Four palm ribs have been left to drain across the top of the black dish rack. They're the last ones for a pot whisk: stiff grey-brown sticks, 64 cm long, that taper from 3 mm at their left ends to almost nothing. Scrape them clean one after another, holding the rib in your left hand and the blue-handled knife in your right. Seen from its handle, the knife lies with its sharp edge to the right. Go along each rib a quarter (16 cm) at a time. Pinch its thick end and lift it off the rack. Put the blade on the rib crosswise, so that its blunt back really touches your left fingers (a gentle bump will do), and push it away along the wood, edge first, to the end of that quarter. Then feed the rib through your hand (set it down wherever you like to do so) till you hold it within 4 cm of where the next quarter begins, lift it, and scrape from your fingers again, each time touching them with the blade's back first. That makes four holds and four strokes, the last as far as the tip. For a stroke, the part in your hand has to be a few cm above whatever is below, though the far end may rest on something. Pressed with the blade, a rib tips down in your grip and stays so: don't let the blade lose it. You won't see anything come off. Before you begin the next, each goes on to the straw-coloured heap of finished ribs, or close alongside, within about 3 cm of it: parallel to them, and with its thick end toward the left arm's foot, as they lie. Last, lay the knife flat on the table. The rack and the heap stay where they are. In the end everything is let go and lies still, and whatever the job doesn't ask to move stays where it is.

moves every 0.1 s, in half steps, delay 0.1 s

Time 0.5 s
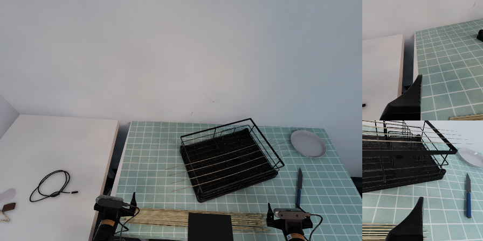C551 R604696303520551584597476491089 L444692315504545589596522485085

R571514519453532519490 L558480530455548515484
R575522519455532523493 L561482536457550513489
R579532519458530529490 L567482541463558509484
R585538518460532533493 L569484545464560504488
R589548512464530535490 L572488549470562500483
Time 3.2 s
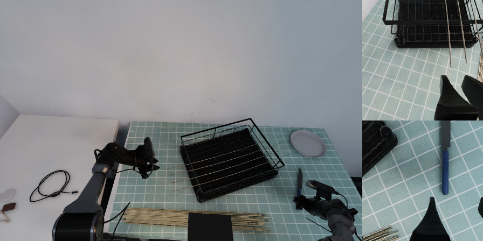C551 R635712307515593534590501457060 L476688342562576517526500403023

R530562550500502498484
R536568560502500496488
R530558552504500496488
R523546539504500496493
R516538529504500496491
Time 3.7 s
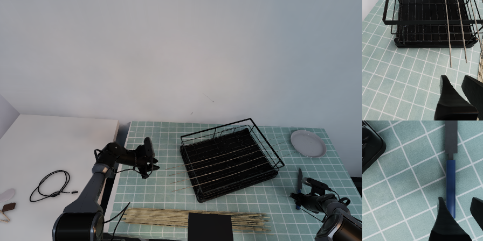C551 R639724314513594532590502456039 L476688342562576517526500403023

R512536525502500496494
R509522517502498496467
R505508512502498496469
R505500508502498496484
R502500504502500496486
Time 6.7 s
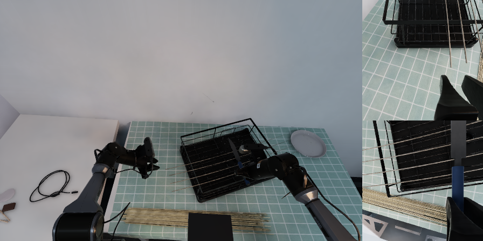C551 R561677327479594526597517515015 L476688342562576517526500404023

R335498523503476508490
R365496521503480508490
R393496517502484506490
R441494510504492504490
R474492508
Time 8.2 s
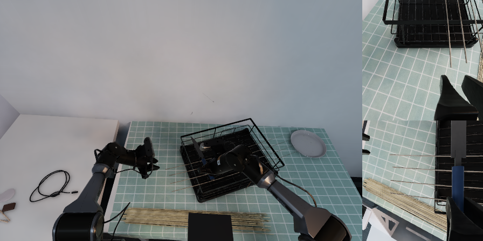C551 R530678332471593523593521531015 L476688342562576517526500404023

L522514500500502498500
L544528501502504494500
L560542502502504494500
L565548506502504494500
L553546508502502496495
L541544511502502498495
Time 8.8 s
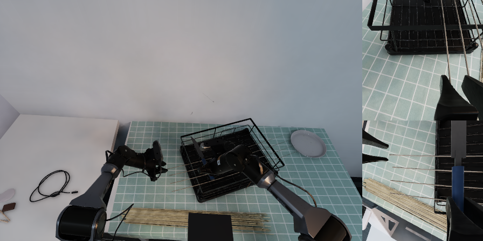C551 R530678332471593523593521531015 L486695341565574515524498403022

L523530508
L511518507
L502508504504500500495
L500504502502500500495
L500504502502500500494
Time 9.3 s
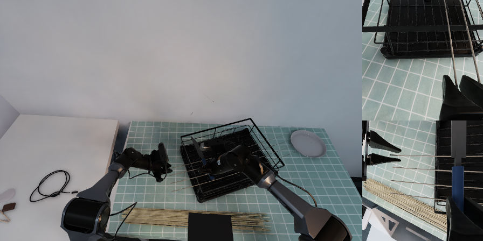C551 R530678332471593523593521531015 L490700342566574515523499403015

L500502502502500500495
L500502502502500502495
L500502500500500502495
L500502500500500500495
hold
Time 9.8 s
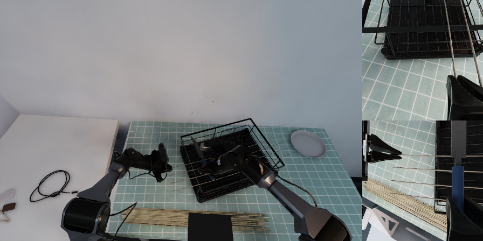C551 R530678332471593523593521531015 L490700343566574516524500403003

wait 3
L500478500501500492507
L504454502503500484500
L535444512505498482500
L562438524505494484500
L591442538507490487500
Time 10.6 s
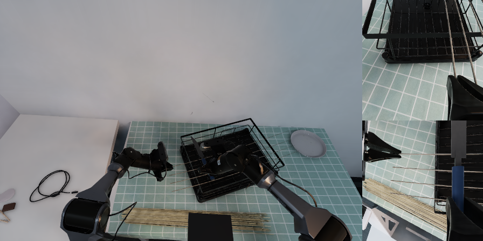C551 R530678332471593523593521531015 L492696343570570516524499403003

L605450547505488490500
L600462547503486490500
L589466544501486492500
L556474530502490494500
L529482518502494496500
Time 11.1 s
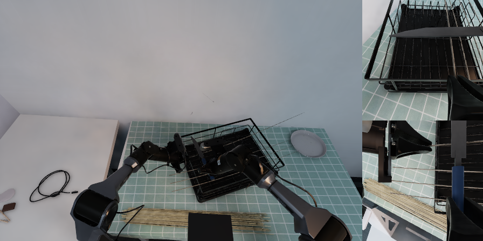C551 R530678332471593523593521531015 L511689351572565522530499404003

L509488509
L502490506
L502488506
L502488506
L502490504
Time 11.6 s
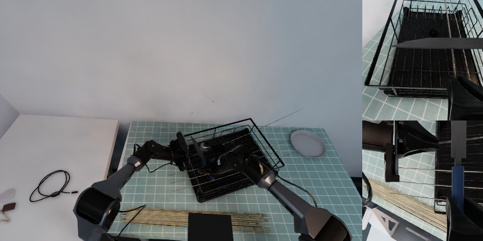C551 R530678332471593523593521531015 L513689352573565523531499405003

L502494502
hold
hold
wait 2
R494524496
R489548493
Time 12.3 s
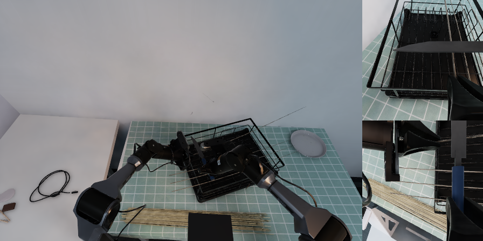C551 R530678332471593523593521531015 L514688352573565524531499405003

R481548491
R477534492
R469518492
R465514490
R476514494
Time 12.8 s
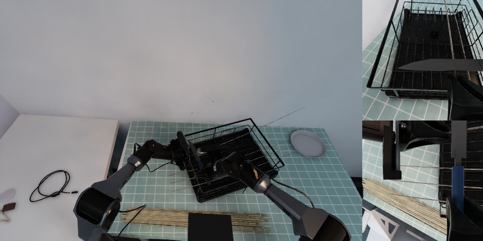C551 R526684330470592524592522532015 L514688352573564524531499405003

R486512499
R505508512
R518506525
R530504534
R543504539496498498490
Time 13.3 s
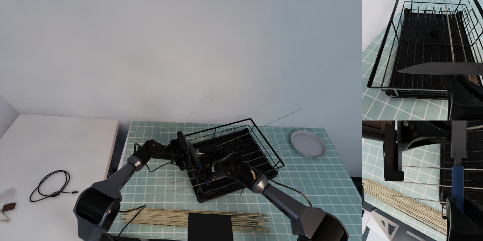C551 R526685331471592525593521531015 L513688352573565524531500405003

R552500532492498499490
R560500526488496497490
R564502522486496497490
R566504520488496497490
R566510520488496497490
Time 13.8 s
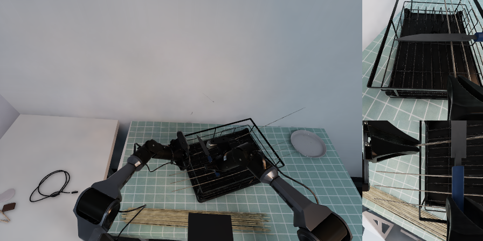C551 R538683338471593522593521531015 L513688352573565524531500405003

R566514520490496499490
R565518518490498499490
R565522518492498499490
R559524514492498499490
R553528512490498501490
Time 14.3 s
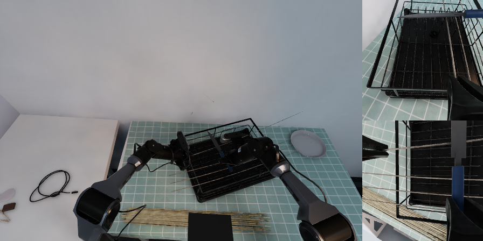C551 R552683343472593522593521531015 L514688352573565524531500405003

R532526504490498501490
R516522497490498501490
R503520492490498501490
R499518492490498501490
R499518492490498501490
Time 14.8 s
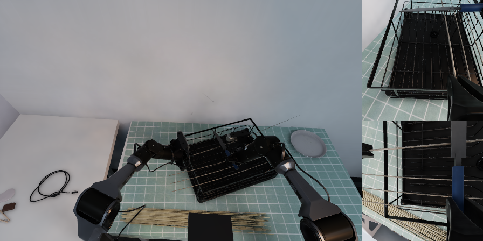C551 R557684345472593522593521531015 L514688352573565524531500405003

R499518492490498501490
R499514492492498501490
R500510494
R500506494
hold
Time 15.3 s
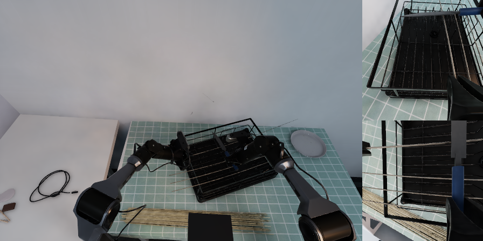C551 R557686345471594519592522531015 L514688352573565524531500405003

hold
hold
hold
R496482494502502500490 L478506498500502498500
R491466489502504500490 L457512493500504498500
R461456463506510502490 L435518488502508498500
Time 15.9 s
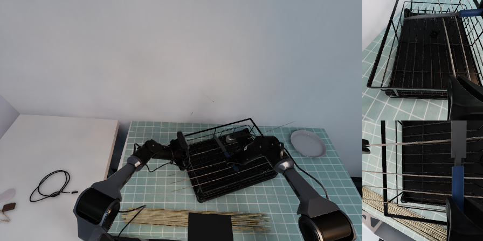C551 R557687344471594517592522531015 L513688352573564524531500405003

R434444442512514503490 L421524483502510498500
R426446439516514503490 L416530478500512498500
R432452449516514503490 L414534476498512496500
R460466475514510503490 L430536477498512496500
R481476493512508503490 L446538480498510496500
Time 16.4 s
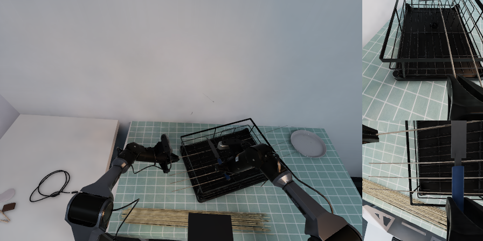C551 R545680332472594520594523525015 L496692350575562522527501404003

R496480506510504501490 L471544484498508498500
R499482510510502501490 L487552487496506498500
R499482510510502501490 L495544488494504500500
R499480510510502503490 L497532490494502500500
R499482508508502503490 L496522494494500500514
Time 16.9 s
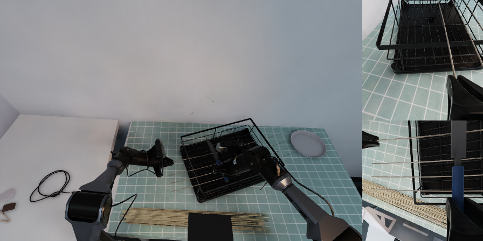C551 R544679331473594521595522523015 L492697349577561519522503403003

R498486506506500502490 L496520496494498500514
R498492504 L496520496494498500508
R498496502 L496520494494500500500
L496516496
L496510498
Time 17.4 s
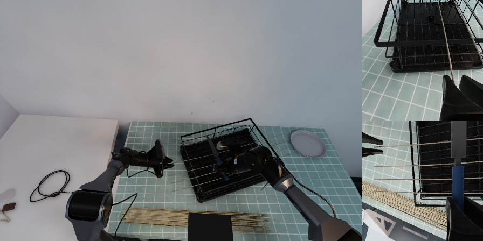C551 R544678332472593525595522524015 L491698348577561519523501403016

L514486501
L532464506
L567458517498500506506
L596462523497500514507
L620476532496498522512
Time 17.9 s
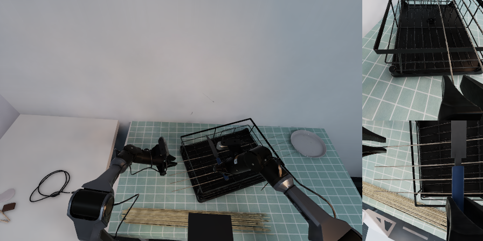C551 R544678332472593525595522524015 L497695350576562518523499403020

L633490535494496526509
L613504532496496524508
L586512526497496518500
L551526518501498512500
L533534514502498506500
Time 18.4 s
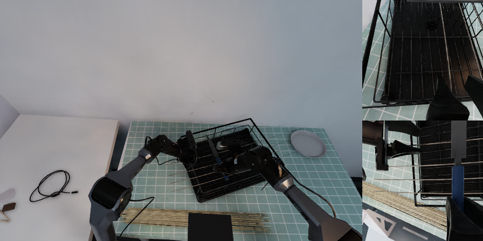C551 R544678332472593525595522524015 L520696355566573514524497403033

L519522509504500502495
L513508507506500502495
L510496503506500500494
L510494501504500500494
L508494499502500500494
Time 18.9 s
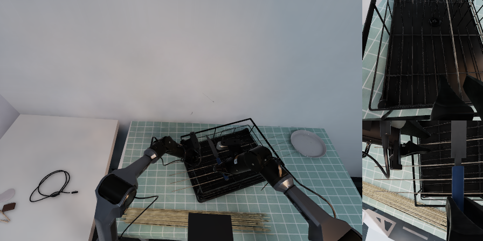C551 R544678332472593525595522524015 L522700357565575515524498403026

L506494500502502500494
L506494500
L504494502
L502496502
L500496502
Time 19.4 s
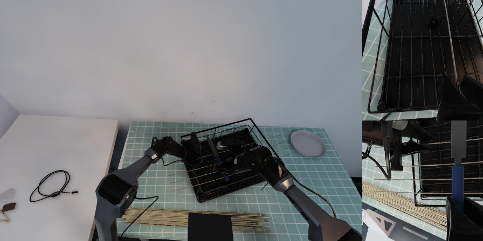C551 R544678332472593525595522524015 L523700356565575515524499403020

hold
hold
hold
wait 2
L500500500500498500495
L500500500500500500495
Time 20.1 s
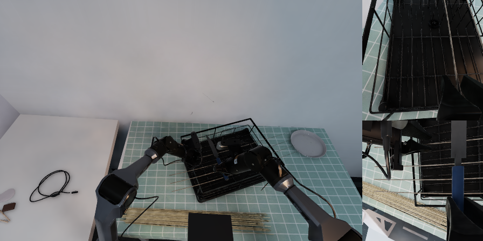C551 R544678332472593525595522524015 L523699357565575515524499403019

L500500500500500500494
L500500500500500500495
L500500500500500500495
L500500500500500500495
L500500500500500500495
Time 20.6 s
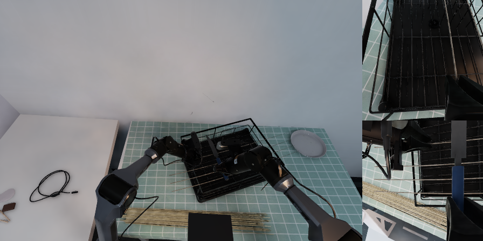C551 R544678332472593525595522524015 L523699357565575515524499403007

L500500500500500500495
hold
hold
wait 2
R486500505 L500476500503500492507
R475502510 L500450500505500484500
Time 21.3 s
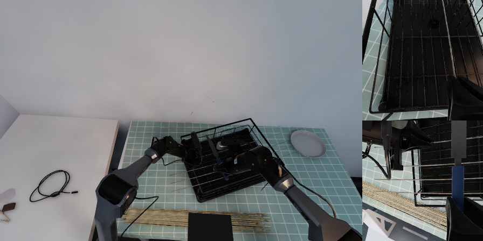C551 R544677332472593525595522524015 L523699357565575515524499403003

R467506514 L500428500507498479500
R467514518 L500416498504498478500
R479516513 L496442500501498484500
R489514509 L496466498499500490500
R496510506 L498482498
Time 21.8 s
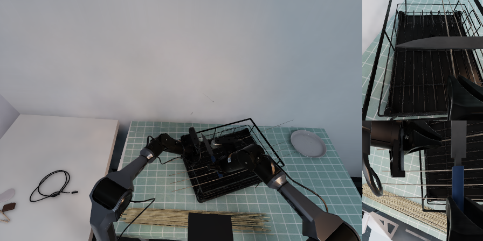C551 R538677334471592525594522524015 L524689357572567518525500403003

R498510506 L498486500
R500510506 L498486500
R500512504 L498486500
R500510504 L498488500
R500506502 L498492500
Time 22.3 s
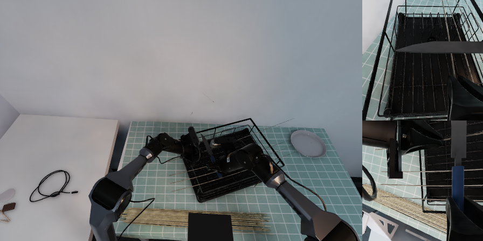C551 R538678334472593525594522524015 L524688357573566518524499403003

hold
hold
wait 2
R498524498
R496548496
R490548495
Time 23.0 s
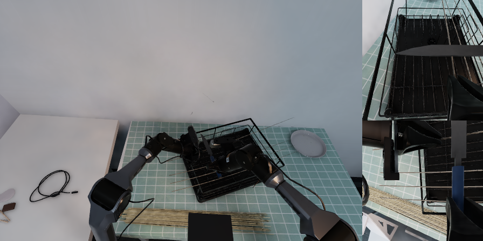C551 R538680334472593525595522524015 L524687357573565518524499403003

R481536491
R473520490
R467514486
R477512490
R489508493
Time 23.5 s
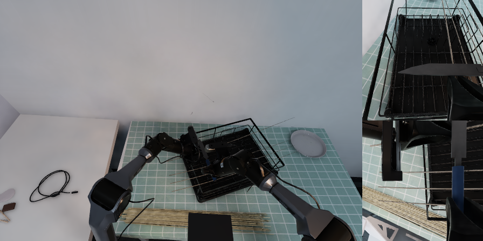C551 R534685333472592527595522524015 L523687357573566518525499403003

R512506503
R529506514
R546506525
R560504532
R568504529
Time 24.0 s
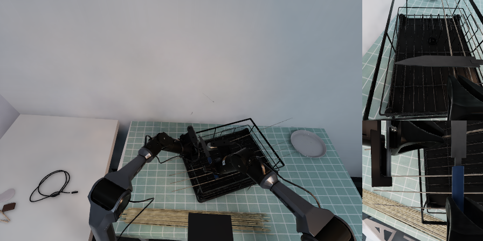C551 R537685337472592528595521524015 L523687357573566518525499403003

R574506525494498498490
R580510521492498499490
R581512516492498501490
R581516514492498501490
R579520511492498501490
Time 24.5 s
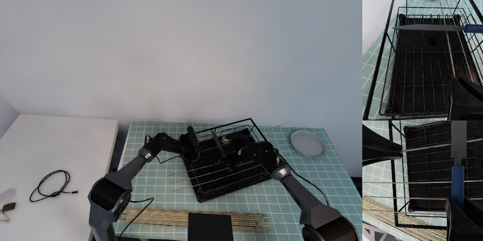C551 R553684344473592528595521524015 L523687357573566518525499403003

R579526511492498501490
R577528511492496501490
R571528507492496501490
R563528506492496503490
R538520497492498503490
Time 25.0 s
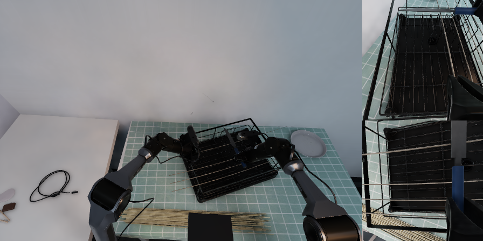C551 R569687350473592528595520524015 L523687357573566518525499403003

R515514491492498503490
R501510488492498503490
R497508486492498505490
R497508486492498505490
R499508486494498502490
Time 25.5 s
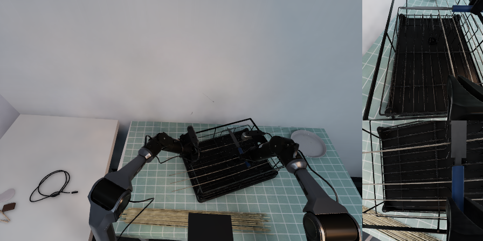C551 R573689350473592527595521524015 L523687357573566518525499403003

R497508490
R497506492
R500502496
hold
hold
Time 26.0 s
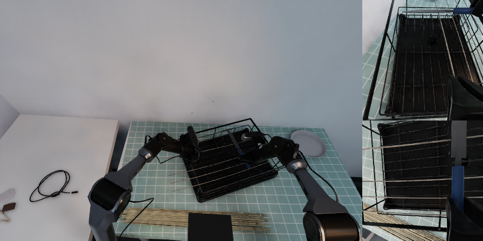C551 R573690349472593525594522524015 L523687357573566518525499403003

hold
R508484497 L492518497502500496500
R514470497 L485536493503502492500
R523450480502506502490 L483552489503502492500
R528430466506508502490 L482558495
